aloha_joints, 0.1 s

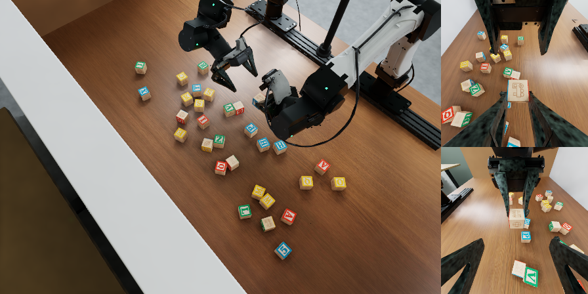R joints 11 114 76 -27 -66 -62, 381 -14 156, 0 93 -37, 100 0 -2, 82. L joints -7 114 83 -50 53 77, 382 69 136, 1 -80 -59, -100 -3 2, 31. Camera 782 355 794, -29 -35 -89, -76 65 -1
[-0.122, 1.986, 1.455, -0.867, 0.928, 1.346, 0.31, 0.199, 1.993, 1.328, -0.465, -1.144, -1.076, 0.81]

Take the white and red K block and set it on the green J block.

[-0.118, 1.987, 1.456, -0.865, 0.950, 1.351, 0.20, 0.201, 1.992, 1.325, -0.450, -1.154, -1.070, 0.80]
